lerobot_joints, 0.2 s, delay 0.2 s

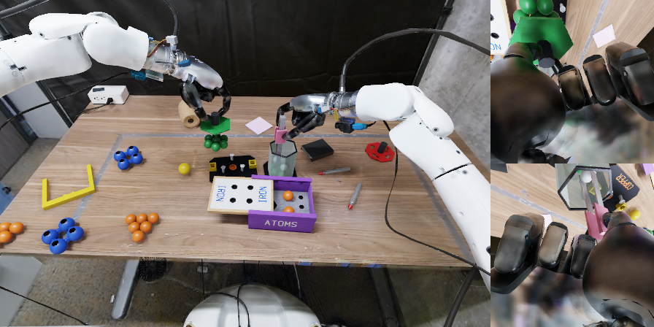R joints -38 -31 -15 -102 -29 10 50, 573 -68 173, -9 51 -86, -98 -21 -2, 19, tips -19 -146 239, -19 -176 240, -3 -138 146, 20 -138 142, 36 -148 131. L joints -11 59 71 -90 11 -30 -30, 562 109 235, -11 -13 -99, 77 -63 0, 17, tips -27 154 226, -29 180 227, -6 148 137, 11 154 131, 27 162 117. Camera 30 23 631, 68 1 -73, 1 -100 -1
{"right_j1.pos": -38.4, "right_j2.pos": -31.0, "right_j3.pos": -15.0, "right_j4.pos": -102.0, "right_j5.pos": -28.9, "right_j6.pos": 9.7, "right_j7.pos": 49.7, "right_grip.pos": 20, "right_thumb_x.pos": -19.3, "right_thumb_y.pos": -145.7, "right_thumb_z.pos": 238.6, "right_index_x.pos": -19.1, "right_index_y.pos": -176.3, "right_index_z.pos": 239.8, "right_middle_x.pos": -3.1, "right_middle_y.pos": -138.4, "right_middle_z.pos": 145.9, "right_ring_x.pos": 20.1, "right_ring_y.pos": -137.6, "right_ring_z.pos": 141.8, "right_little_x.pos": 36.1, "right_little_y.pos": -147.8, "right_little_z.pos": 130.5, "left_j1.pos": -11.4, "left_j2.pos": 58.7, "left_j3.pos": 71.2, "left_j4.pos": -90.4, "left_j5.pos": 11.1, "left_j6.pos": -30.3, "left_j7.pos": -30.4, "left_grip.pos": 18, "left_thumb_x.pos": -26.8, "left_thumb_y.pos": 153.9, "left_thumb_z.pos": 226.2, "left_index_x.pos": -29.0, "left_index_y.pos": 179.8, "left_index_z.pos": 227.5, "left_middle_x.pos": -6.0, "left_middle_y.pos": 148.2, "left_middle_z.pos": 136.8, "left_ring_x.pos": 10.7, "left_ring_y.pos": 154.4, "left_ring_z.pos": 130.6, "left_little_x.pos": 27.2, "left_little_y.pos": 162.1, "left_little_z.pos": 117.4}

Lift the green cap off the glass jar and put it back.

{"right_j1.pos": -38.9, "right_j2.pos": -30.8, "right_j3.pos": -15.7, "right_j4.pos": -100.1, "right_j5.pos": -29.5, "right_j6.pos": 11.1, "right_j7.pos": 48.0, "right_grip.pos": 16, "right_thumb_x.pos": -19.3, "right_thumb_y.pos": -145.7, "right_thumb_z.pos": 238.6, "right_index_x.pos": -19.3, "right_index_y.pos": -177.1, "right_index_z.pos": 240.0, "right_middle_x.pos": -3.0, "right_middle_y.pos": -138.4, "right_middle_z.pos": 145.9, "right_ring_x.pos": 20.1, "right_ring_y.pos": -137.6, "right_ring_z.pos": 141.8, "right_little_x.pos": 36.1, "right_little_y.pos": -147.8, "right_little_z.pos": 130.5, "left_j1.pos": -11.4, "left_j2.pos": 58.7, "left_j3.pos": 71.2, "left_j4.pos": -90.4, "left_j5.pos": 11.1, "left_j6.pos": -30.3, "left_j7.pos": -30.4, "left_grip.pos": 2, "left_thumb_x.pos": -27.0, "left_thumb_y.pos": 153.2, "left_thumb_z.pos": 226.6, "left_index_x.pos": -28.8, "left_index_y.pos": 179.2, "left_index_z.pos": 227.2, "left_middle_x.pos": -6.0, "left_middle_y.pos": 148.2, "left_middle_z.pos": 136.8, "left_ring_x.pos": 10.7, "left_ring_y.pos": 154.4, "left_ring_z.pos": 130.5, "left_little_x.pos": 27.2, "left_little_y.pos": 162.1, "left_little_z.pos": 117.4}
